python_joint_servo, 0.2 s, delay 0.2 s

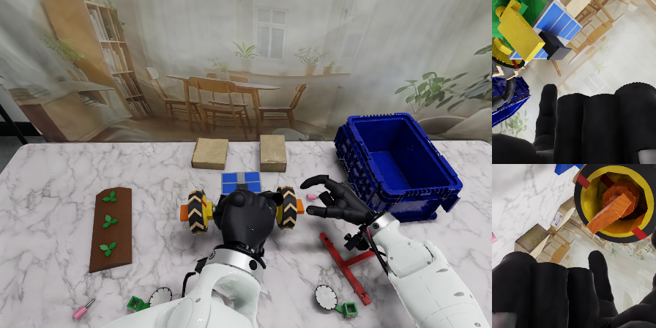R joints -76 -67 76 -57 -12 -41 11, 511 -162 128, -4 100 1, -99 -4 13, 55, tips -32 -120 203, -19 -189 200, -30 -137 94, -13 -136 82, 2 -128 80. L joints 71 -64 -20 -121 126 30 -54, 399 -16 230, 47 0 -88, 88 -10 47, 57, tips -50 130 192, -38 195 188, -29 139 86, -18 136 76, 1 130 70. Camera 86 -10 715, 68 0 -73, -1 -100 0
right.servo_j([-1.326, -1.166, 1.318, -0.995, -0.212, -0.720, 0.190])
right.gripper.move(0.055)
right.move_thumb(-0.032, -0.120, 0.203)
right.move_index(-0.019, -0.189, 0.200)
right.move_middle(-0.030, -0.137, 0.094)
right.move_ring(-0.013, -0.136, 0.082)
right.move_little(0.002, -0.128, 0.080)
left.servo_j([1.232, -1.125, -0.357, -2.104, 2.198, 0.525, -0.946])
left.gripper.move(0.057)
left.move_thumb(-0.050, 0.130, 0.192)
left.move_index(-0.038, 0.195, 0.188)
left.move_middle(-0.029, 0.139, 0.086)
left.move_ring(-0.018, 0.136, 0.076)
left.move_little(0.001, 0.130, 0.070)

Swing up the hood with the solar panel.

right.servo_j([-1.367, -1.140, 1.320, -1.125, -0.323, -0.703, 0.109])
right.gripper.move(0.053)
right.move_thumb(-0.032, -0.121, 0.203)
right.move_index(-0.018, -0.188, 0.200)
left.servo_j([1.159, -1.004, -0.283, -2.137, 2.196, 0.365, -0.825])
left.gripper.move(0.084)
left.move_thumb(-0.067, 0.114, 0.192)
left.move_index(-0.055, 0.212, 0.188)
